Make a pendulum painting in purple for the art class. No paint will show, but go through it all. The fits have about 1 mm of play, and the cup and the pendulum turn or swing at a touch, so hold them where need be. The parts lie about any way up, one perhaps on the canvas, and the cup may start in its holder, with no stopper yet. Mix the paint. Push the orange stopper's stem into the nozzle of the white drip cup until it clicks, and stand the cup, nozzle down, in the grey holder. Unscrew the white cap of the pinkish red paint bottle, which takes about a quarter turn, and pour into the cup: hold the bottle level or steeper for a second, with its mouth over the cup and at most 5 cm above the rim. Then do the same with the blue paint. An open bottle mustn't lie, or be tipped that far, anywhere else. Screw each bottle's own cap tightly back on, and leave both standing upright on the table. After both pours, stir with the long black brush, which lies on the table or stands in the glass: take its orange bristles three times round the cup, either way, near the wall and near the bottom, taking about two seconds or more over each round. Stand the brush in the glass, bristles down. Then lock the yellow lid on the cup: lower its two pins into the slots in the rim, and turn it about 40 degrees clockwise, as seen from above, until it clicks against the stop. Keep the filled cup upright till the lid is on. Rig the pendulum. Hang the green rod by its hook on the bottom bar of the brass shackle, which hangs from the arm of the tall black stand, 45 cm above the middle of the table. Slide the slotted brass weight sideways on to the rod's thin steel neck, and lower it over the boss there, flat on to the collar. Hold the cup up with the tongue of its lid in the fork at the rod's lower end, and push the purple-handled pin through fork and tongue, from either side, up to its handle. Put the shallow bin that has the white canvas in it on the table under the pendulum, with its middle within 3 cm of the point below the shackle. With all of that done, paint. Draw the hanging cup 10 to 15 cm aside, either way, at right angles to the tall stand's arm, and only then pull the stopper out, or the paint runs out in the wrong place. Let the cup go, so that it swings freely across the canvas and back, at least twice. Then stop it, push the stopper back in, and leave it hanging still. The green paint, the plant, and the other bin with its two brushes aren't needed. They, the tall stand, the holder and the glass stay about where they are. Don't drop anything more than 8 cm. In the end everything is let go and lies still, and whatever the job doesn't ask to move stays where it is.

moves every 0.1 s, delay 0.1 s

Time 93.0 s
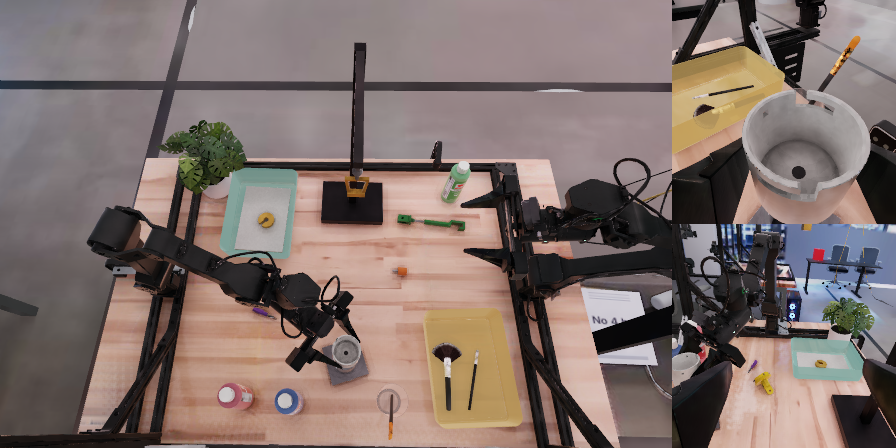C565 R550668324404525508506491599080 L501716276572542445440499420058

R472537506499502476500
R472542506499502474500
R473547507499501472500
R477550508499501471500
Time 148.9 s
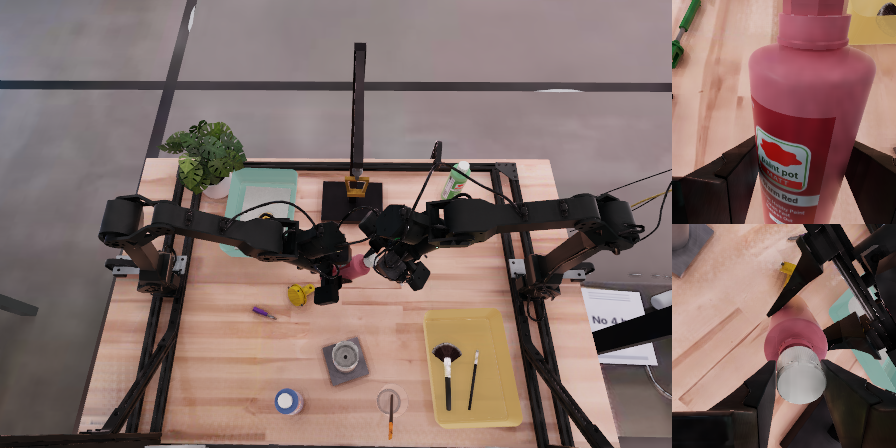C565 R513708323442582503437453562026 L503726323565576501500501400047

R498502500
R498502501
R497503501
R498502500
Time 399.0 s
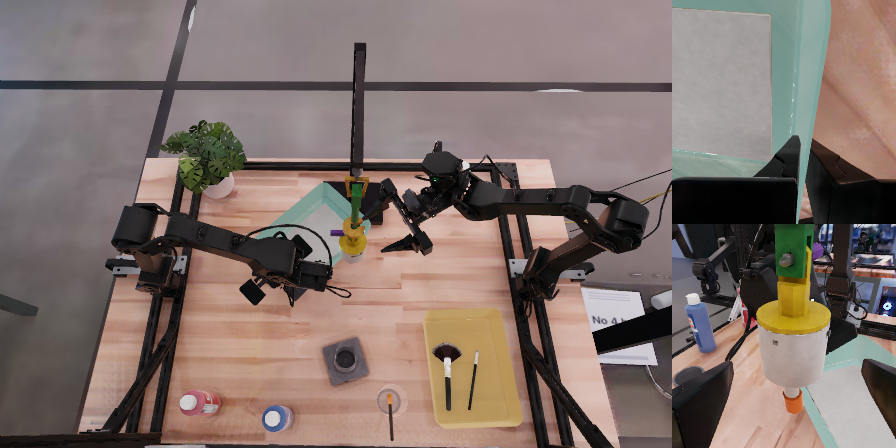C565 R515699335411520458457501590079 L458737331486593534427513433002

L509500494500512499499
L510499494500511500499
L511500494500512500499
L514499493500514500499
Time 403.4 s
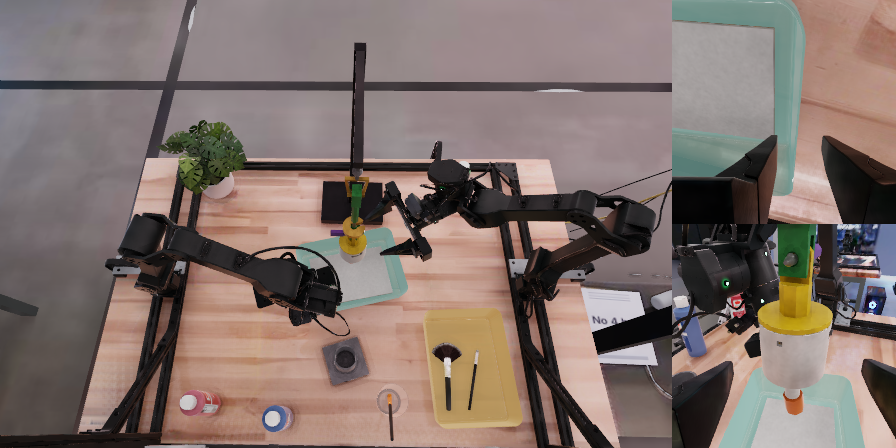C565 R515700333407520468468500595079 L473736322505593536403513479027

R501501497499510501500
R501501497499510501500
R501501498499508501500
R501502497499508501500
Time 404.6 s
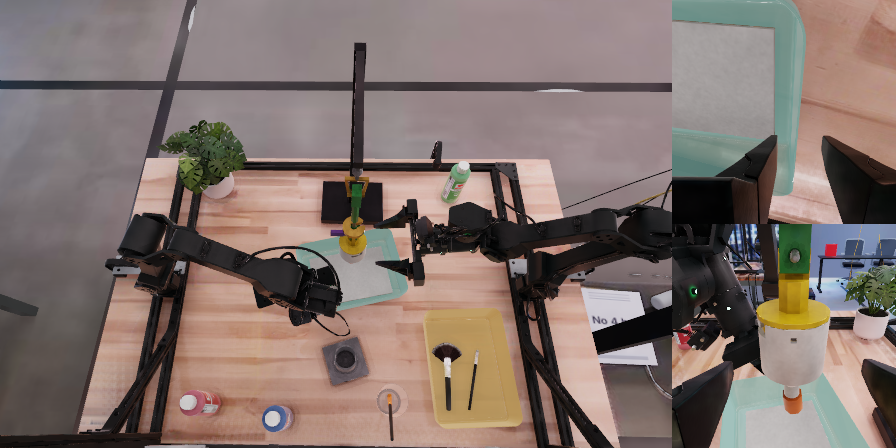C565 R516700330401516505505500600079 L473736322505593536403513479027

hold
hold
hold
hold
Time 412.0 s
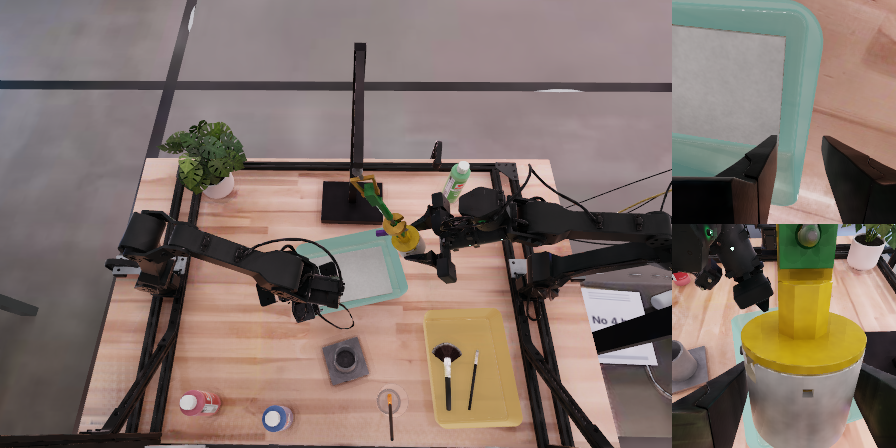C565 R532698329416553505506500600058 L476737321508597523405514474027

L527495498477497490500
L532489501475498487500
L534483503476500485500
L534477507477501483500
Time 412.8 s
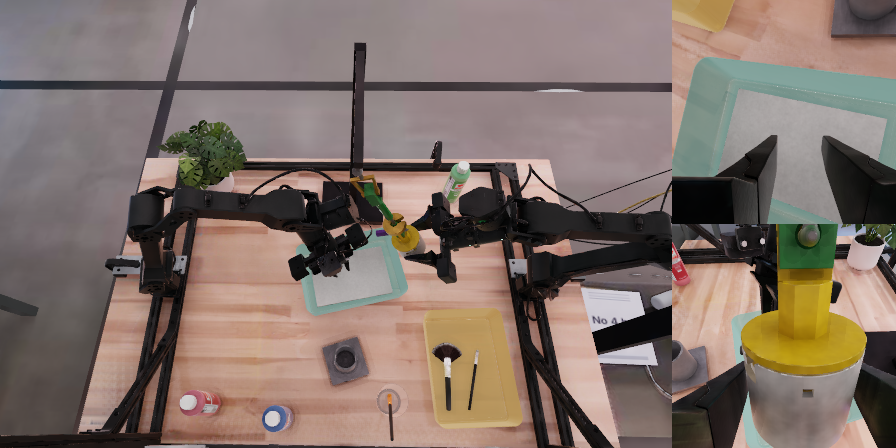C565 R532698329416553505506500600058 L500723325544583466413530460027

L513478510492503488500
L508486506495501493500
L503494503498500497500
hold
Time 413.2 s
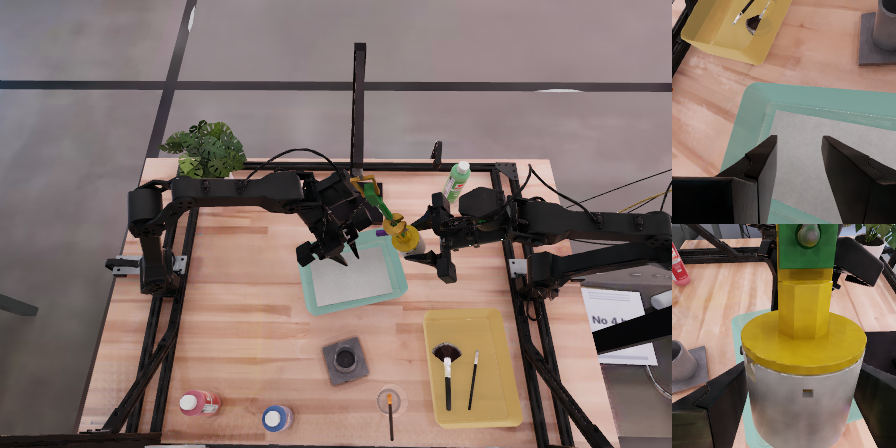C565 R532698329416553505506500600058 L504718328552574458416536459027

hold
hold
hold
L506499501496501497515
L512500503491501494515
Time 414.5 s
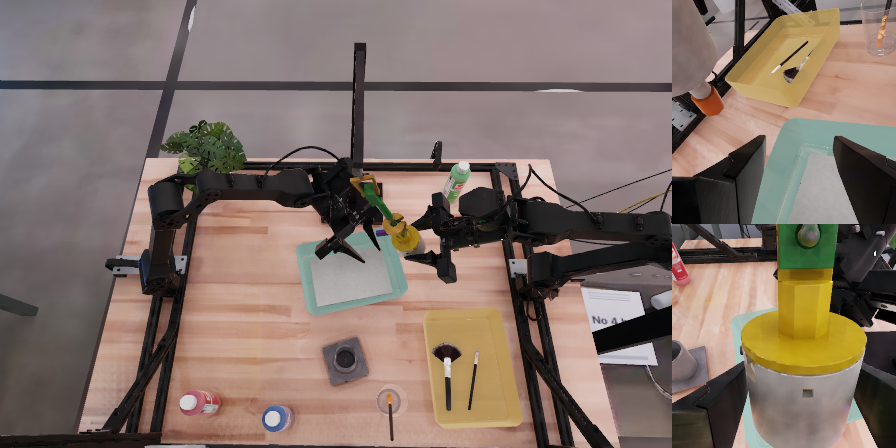C565 R532698329416553505506500600058 L517718330564544437423537448041

L515499504489501493500
L514499504489501493500
L513499504489500493500
L512499504490500494500
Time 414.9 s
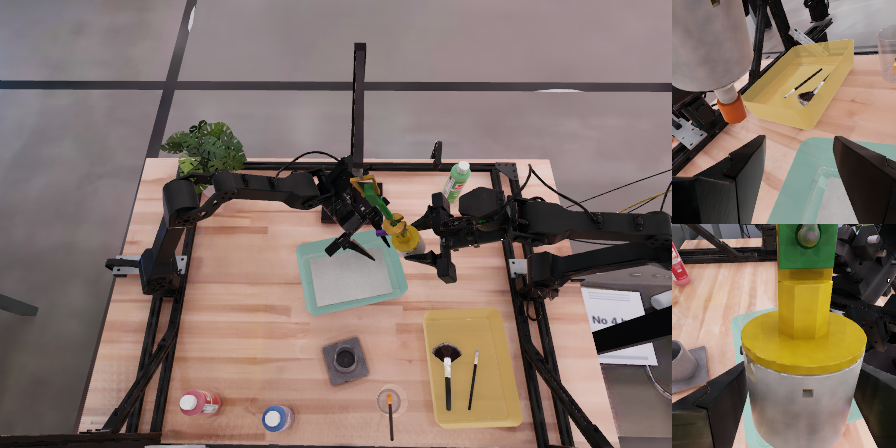C565 R532698329416553505506500600058 L523717332567527431427536442041

L511499504491501495500
L509499503493501495500
L509499503493500495500
L508500503493500496500
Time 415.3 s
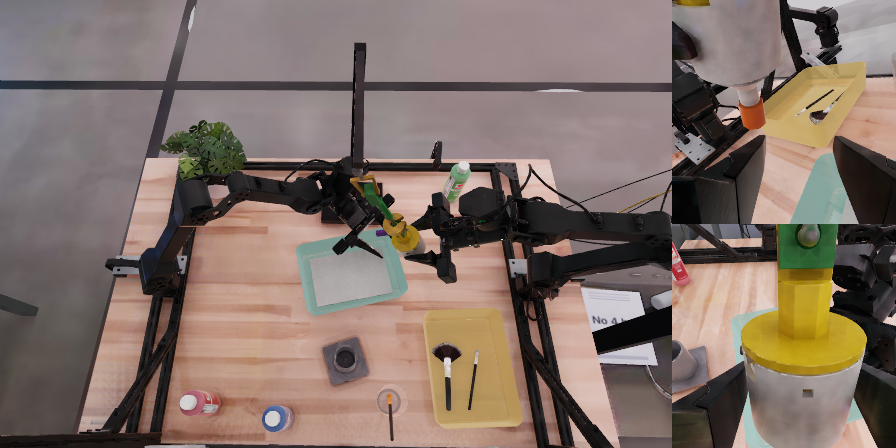C565 R532698329416553505506500600058 L527717333568514429429534439041

L508500503494501496500
L507500503495500497500
L506500502495500497500
L505499502496500497500
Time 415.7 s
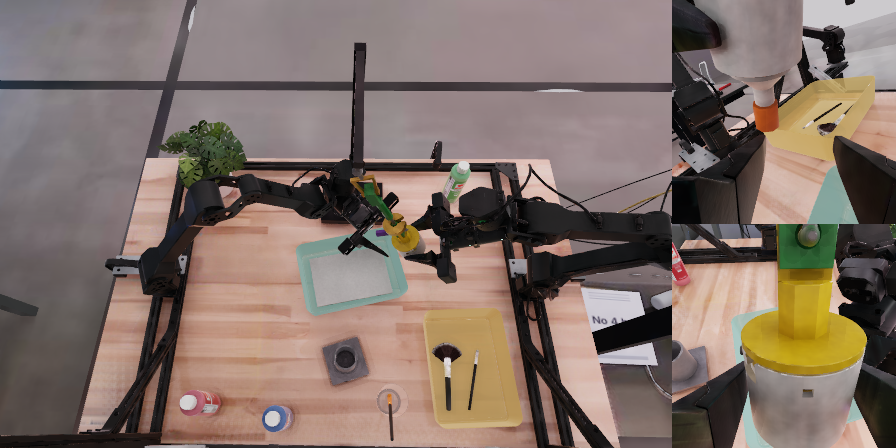C565 R532698329416553505506500600058 L530717333569506428430532436041

L504499502497500498500
L504499502497500498500
L504499502497500498500
L504500502497500498500
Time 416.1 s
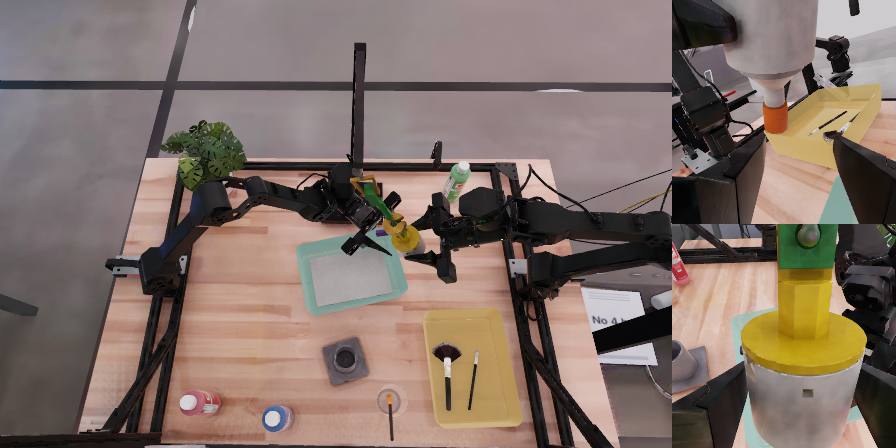C565 R532698329416553505506500600058 L531717334569500428431531435041

L504500501497501498500
L504500501496500498500
L504500502496500498500
L504499501497500497500
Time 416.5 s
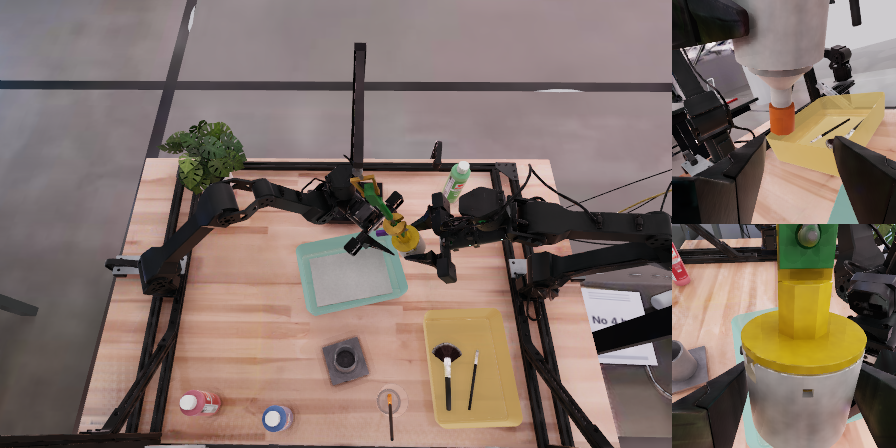C565 R532698329416553505506500600058 L533717334568495427431530434041

L505499502497500498500
L504500503497500498500
L504500502497500498500
L504499502497500498500
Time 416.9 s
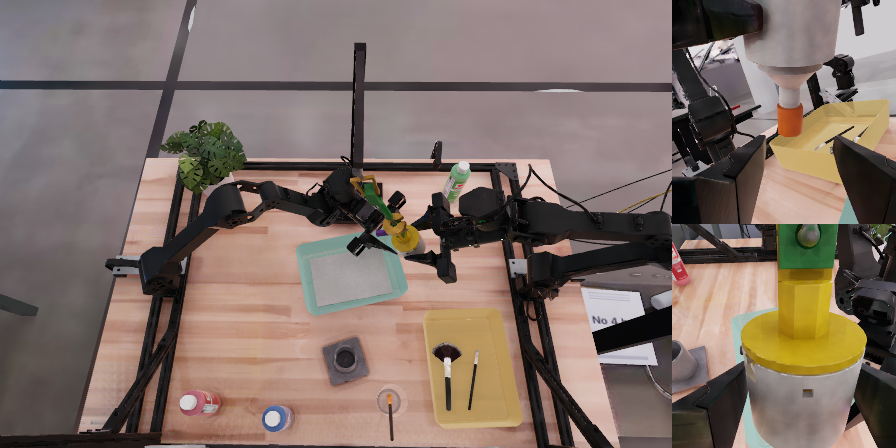C565 R532698329416553505506500600058 L534717335568490427432529433041

L502500501
hold
hold
hold
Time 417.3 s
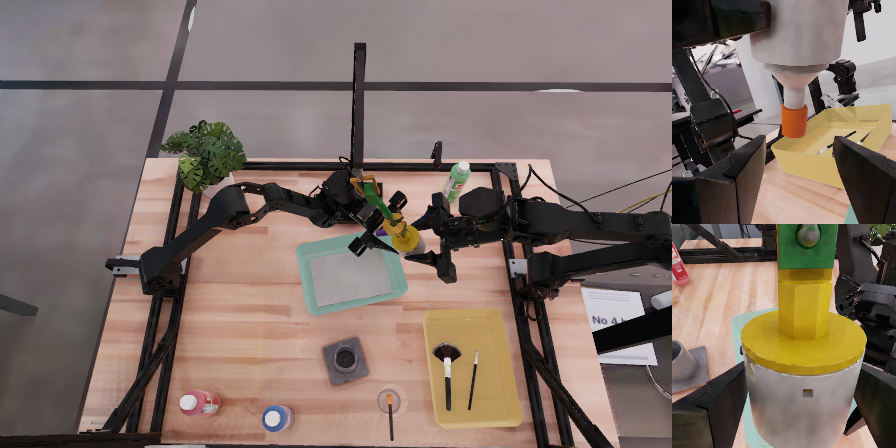C565 R532698329416553505506500600058 L535717335568488427432528432041

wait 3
L503500497499500498500
L505499496496501497500
L506497494495501497500
L506496495496501497500
L504498497
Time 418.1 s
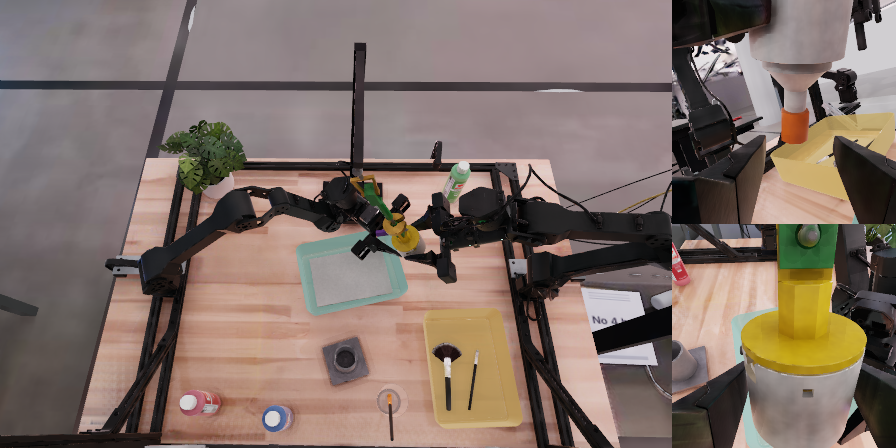C565 R532698329416553505506500600058 L537717333567482428433528431041

L504498497
L504497495499500498500
L504497497
L504498496
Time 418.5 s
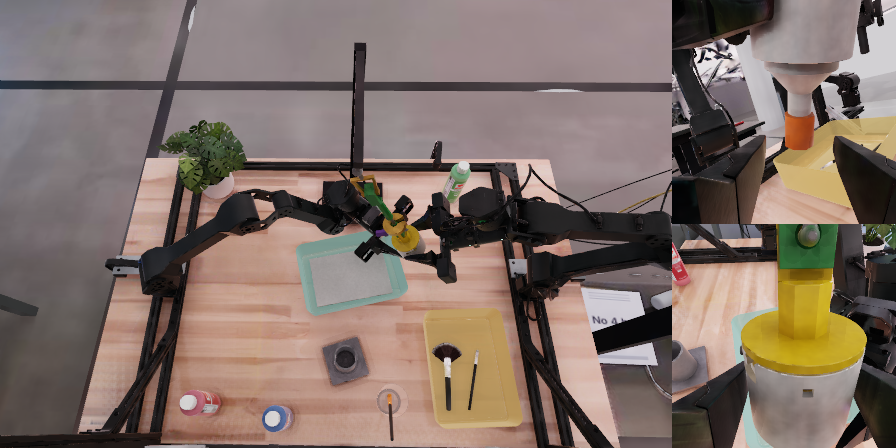C565 R532698329416553505506500600058 L539716331566480428433528431041

L503499497499501500500
L503498497
L502498498
L503498498
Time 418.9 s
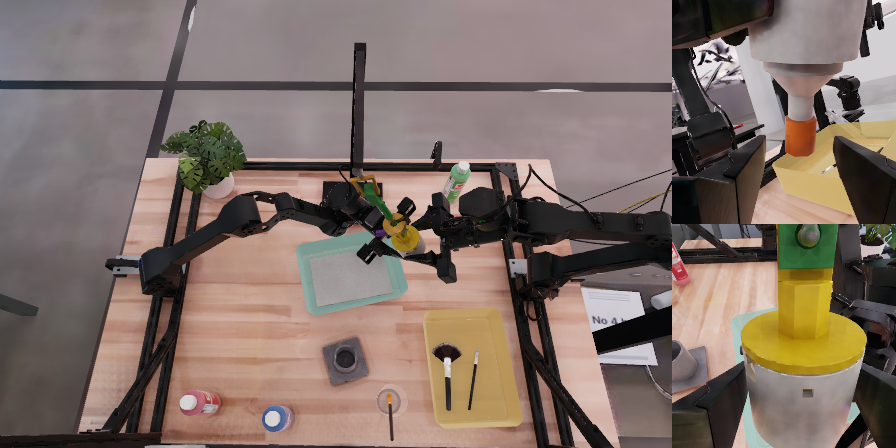C565 R532698329416553505506500600058 L540716330566479428433527431041

L503499497
L503498496
L503498496
L503498497
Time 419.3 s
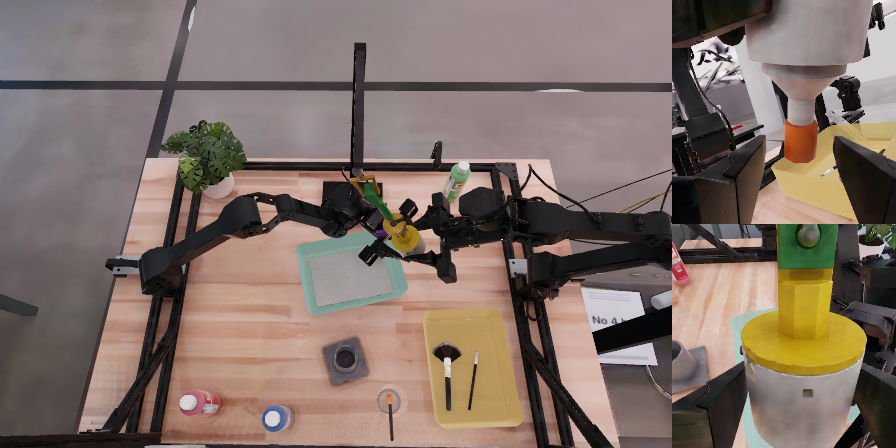C565 R532698329416553505506500600058 L541716329566479428433527431041

L503498498
L503497497
L503498497
L503499496
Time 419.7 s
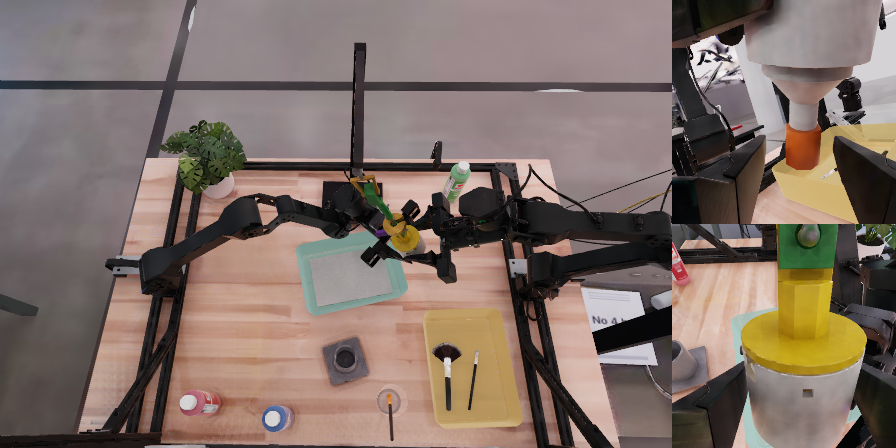C565 R532698329416553505506500600058 L542715328566479428433527431041

L502498498
hold
hold
L500498500
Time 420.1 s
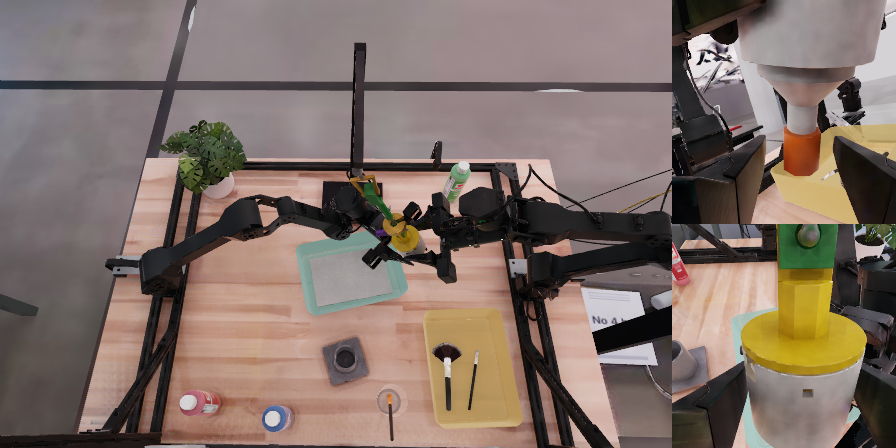C565 R532698329416553505506500600058 L542715327566479428433527431041

hold
L501499500500500499467
L500499500500500499467
L500500499500500500478
L500501500500500500490
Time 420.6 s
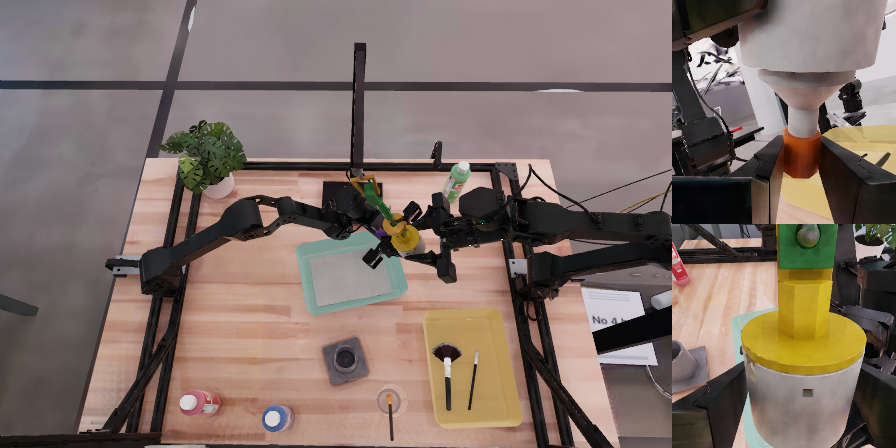C565 R532698329416553505506500600058 L543715327566479428433528431019

L500500500500500500490
L500500499500500500490
L501502500
L502505500
L503506500
L502505501
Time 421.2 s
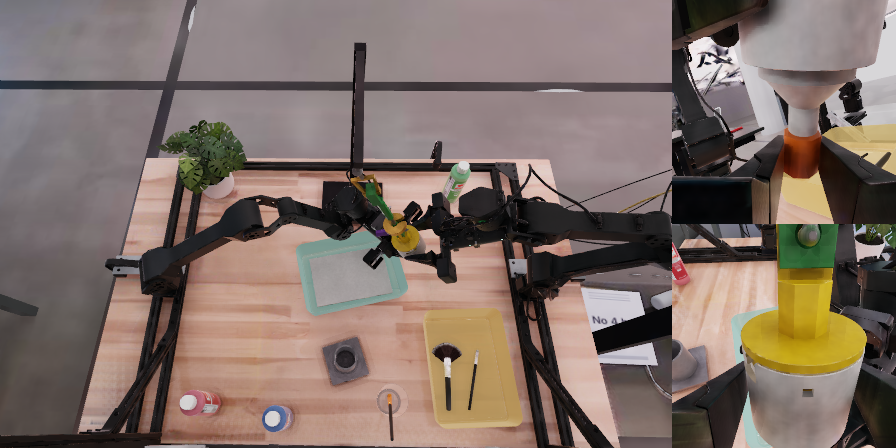C565 R532698329416554505506500600058 L543716327566479428433528431019

L502505500
L502505500
L502503500
L502503500
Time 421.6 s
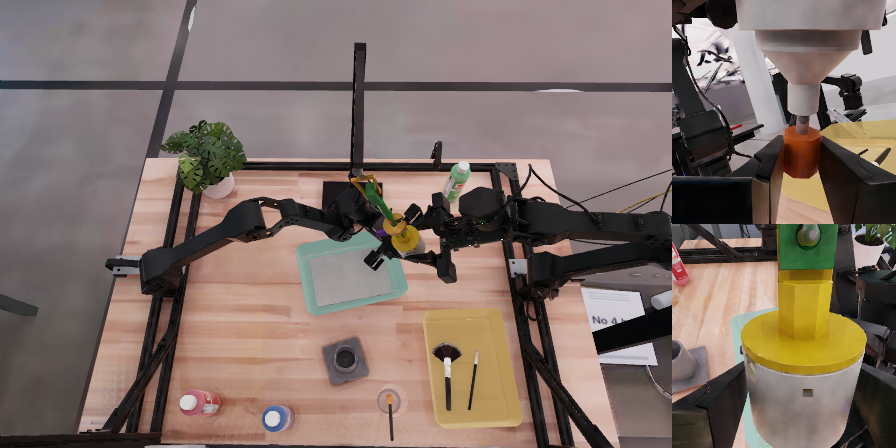C565 R532698329416553505506500600058 L544718327566479428433527431019

L502503500
L502504500
L502503500
L502504500
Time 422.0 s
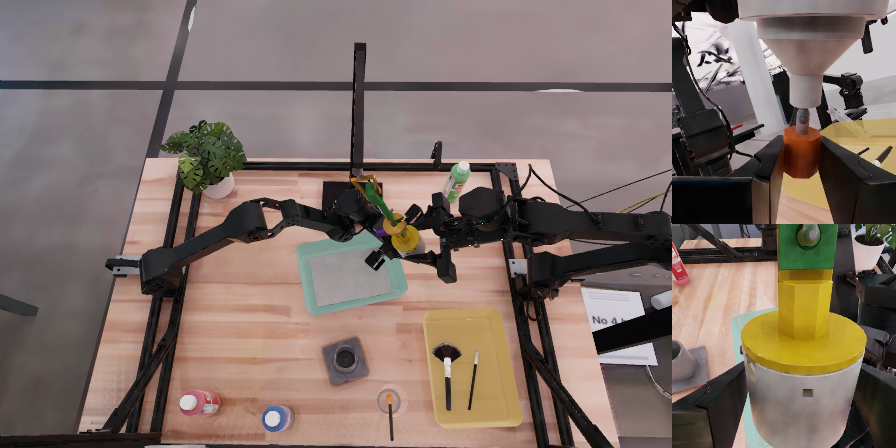C565 R532698329416553505506500600058 L544718327566479428433528431019

L502506499
L502506499
L501505500
L501505500
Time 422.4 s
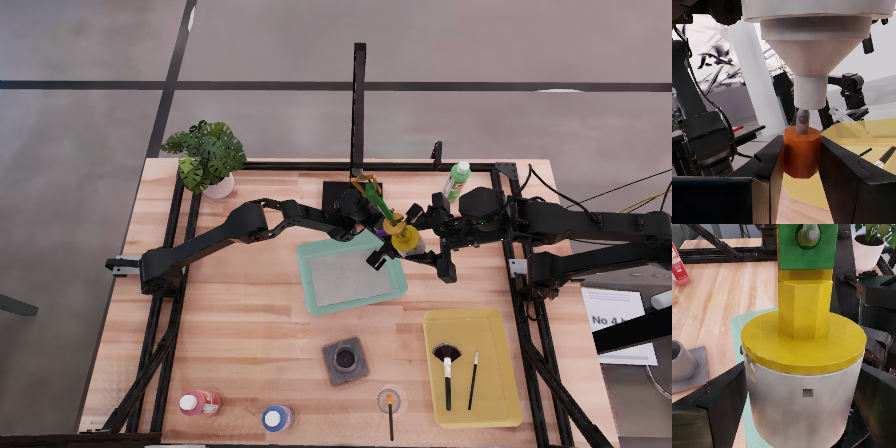C565 R532698329416553505506500600058 L545718327566478428434529431019

L501505500
L500506500
L500505499
L500505499
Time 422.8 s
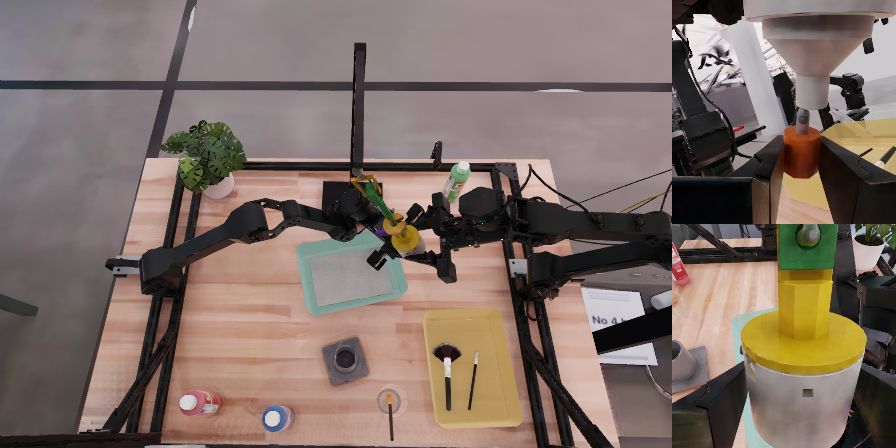C565 R532698329416553505506500600058 L545718328566478428434529431019

L500504499
L500504499
L500502499
L500502499
L500502500
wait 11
L499500499
L495499496500501502490
L490497491501502503490
L484494486502504504490
L478489483503505504490
L471485480503506504490
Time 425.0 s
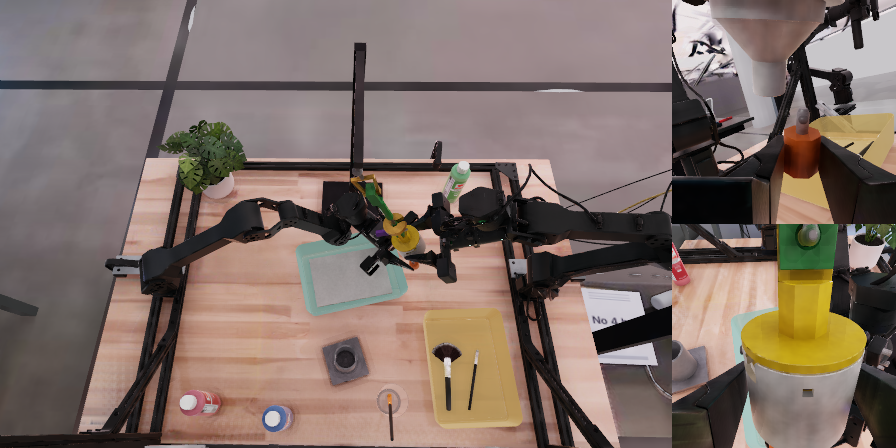C565 R532698329416553505506500600058 L539722322564485424428522435019

L465481479503506503490
L460482477503506504490
L456484476503507504490
L453485476502507504490
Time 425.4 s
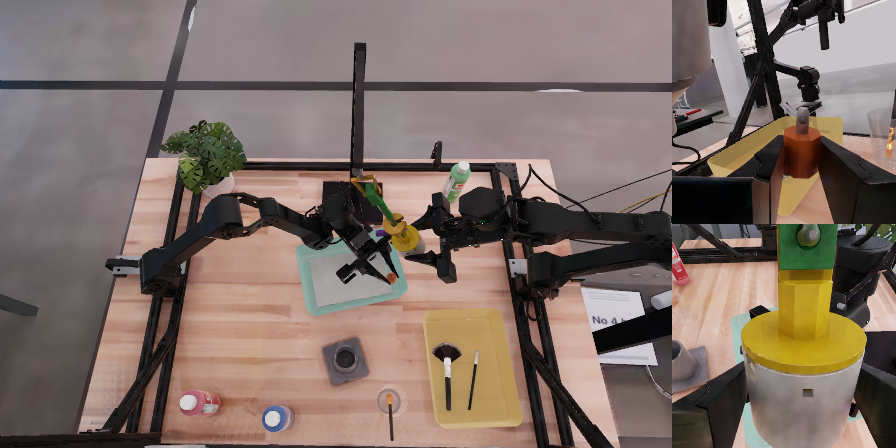C565 R532698329416553505506500600058 L523718313557493418420518442019

L451487478502507503490
L452488480502507502490
L457489482502506502490
L463491485501505501490
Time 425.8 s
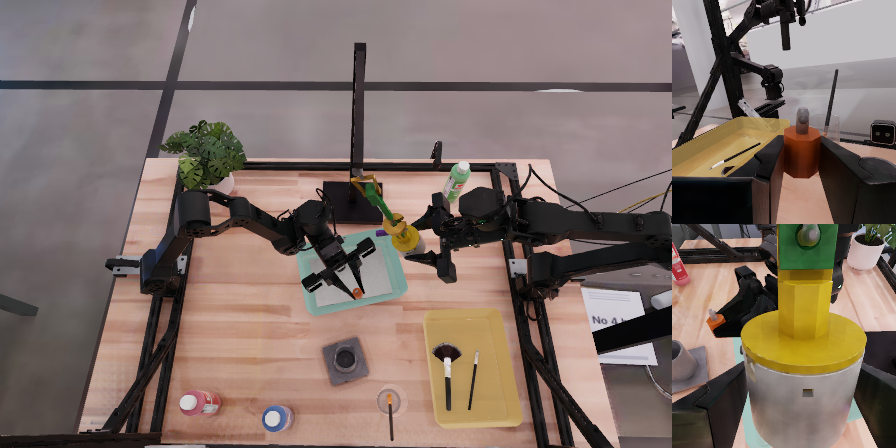C565 R532698329416553505506500600058 L503716304549498413414512451019

L471492489501504500490
L483492495
L494490499
L499491501
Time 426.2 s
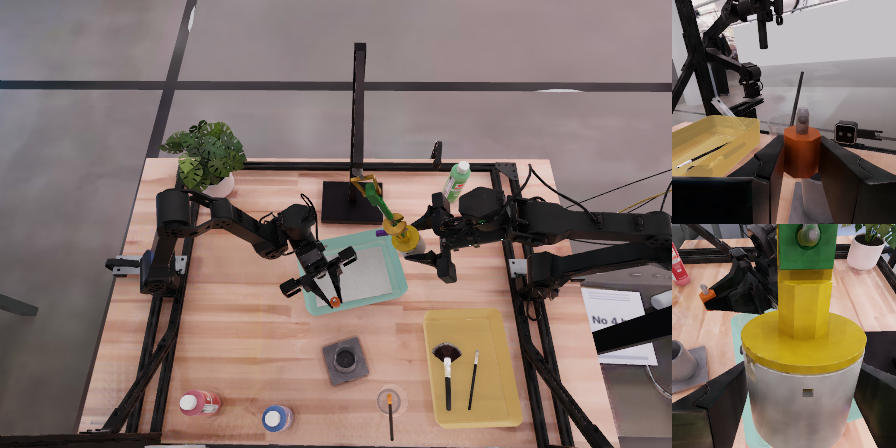C565 R532698329416553505506500600058 L495716301546499411412511454019

L501491501
L501492501
L501491501
L501491502
L501494501
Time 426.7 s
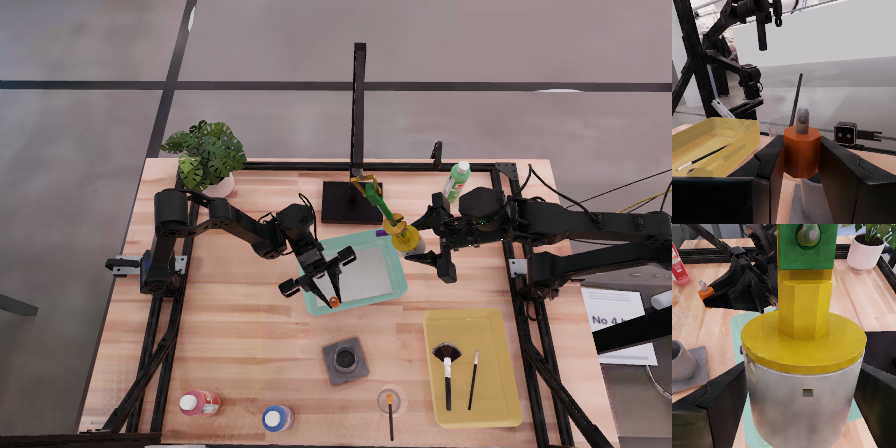C565 R532698329416553505506500600058 L495715301546499411412512454019

L501497501
L500498501
hold
hold
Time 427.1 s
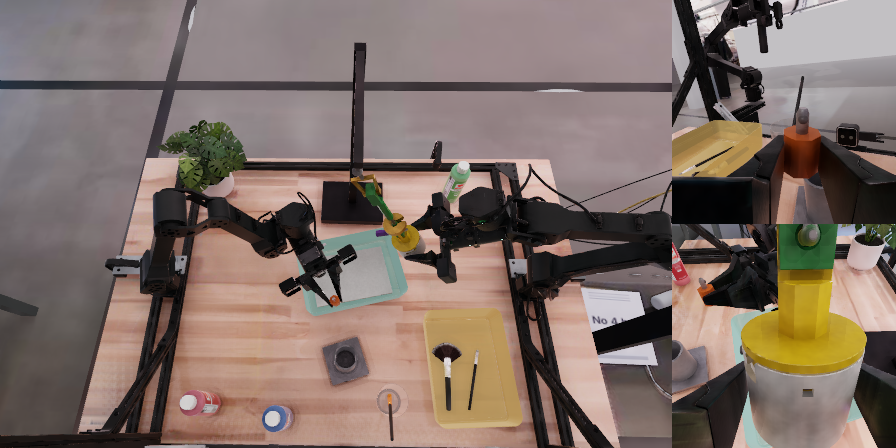C565 R532698329416553505506500600058 L495714301546499411412513454019

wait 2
L502502506500499501490
L507508526500494503490
L510514550501489505490
L509519571501485506490
